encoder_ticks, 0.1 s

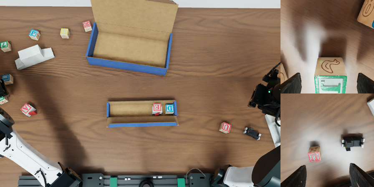R joints -26 92 73 -72 -1 -1, 247 -372 154, 0 0 -100, -44 -90 0, 49. L joints 44 133 105 -61 1 19, 313 563 30, 0 0 -100, 45 -89 0, 64. Camera 40 41 903, 32 -2 -95, 0 -100 2
1749,3090,2882,1227,2035,2032,49,2545,3557,3238,1349,2054,2259,64

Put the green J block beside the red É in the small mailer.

1749,3090,2882,1227,2035,2032,50,2544,3556,3234,1351,2054,2258,24
